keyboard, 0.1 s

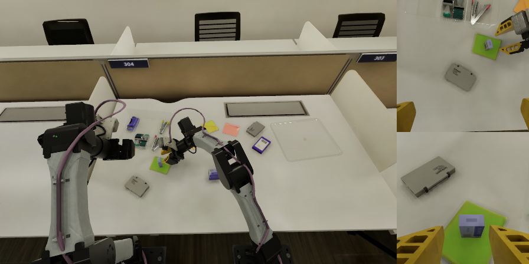R -171 782 474, -83 50 -22, -25 1 97, 40. L -286 544 354, 2 89 45, 100 -3 2, 91. Camera 858, -1 78 62, 100 2 0

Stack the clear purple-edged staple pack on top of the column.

R> a3 f4 s1 x2
